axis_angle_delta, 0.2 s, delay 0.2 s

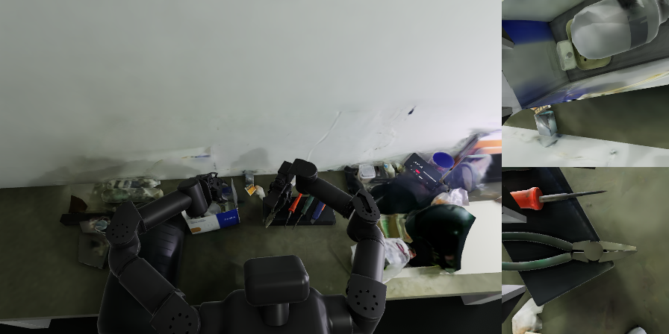R 529 -84 122, 3 5 -100, 54 84 5, 64. L 537 159 186, 29 -34 -90, 95 -4 32, 57. Camera -102 43 1290, 57 -1 -82, -5 -100 -2

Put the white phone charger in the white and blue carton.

right position: 0.0 0.0 0.0; rotation: -0.33 0.64 -0.69 0.1; gripper: 6.4
left position: 0.1 0.0 3.0; rotation: -0.13 -0.99 0.05 0.5; gripper: 5.8
